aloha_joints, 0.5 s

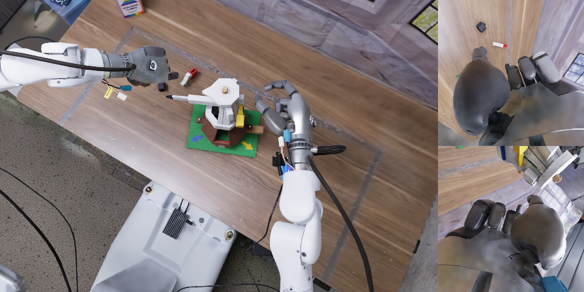R joints -43 -43 -12 -124 14 -34 12, 613 -94 326, 21 87 -45, -95 29 11, 22, tips -35 -151 236, -34 -181 237, -13 -152 139, 9 -147 136, 26 -157 126. L joints -2 74 64 -119 43 -17 -30, 567 202 213, 33 27 -90, 75 -66 7, 59, tips -41 126 241, -41 196 241, -12 143 142, 9 141 144, 23 151 131. Camera 318 -134 956, 20 11 -97, 48 -88 0
[-0.037, 1.293, 1.124, -2.071, 0.751, -0.302, -0.518, 0.62, -0.041, 0.126, 0.241, -0.041, 0.196, 0.241, -0.012, 0.143, 0.142, 0.009, 0.141, 0.144, 0.023, 0.151, 0.131, -0.755, -0.743, -0.218, -2.171, 0.247, -0.590, 0.201, 0.23, -0.035, -0.151, 0.236, -0.034, -0.181, 0.237, -0.013, -0.152, 0.139, 0.009, -0.147, 0.136, 0.026, -0.157, 0.126]

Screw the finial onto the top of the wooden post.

[0.045, 1.298, 1.182, -2.030, 1.016, -0.342, -0.347, 0.49, -0.039, 0.130, 0.241, -0.039, 0.190, 0.240, -0.012, 0.144, 0.142, 0.009, 0.141, 0.144, 0.023, 0.151, 0.131, -0.755, -0.743, -0.218, -2.171, 0.247, -0.590, 0.201, 0.22, -0.035, -0.151, 0.236, -0.034, -0.181, 0.237, -0.013, -0.152, 0.139, 0.009, -0.147, 0.136, 0.026, -0.157, 0.126]
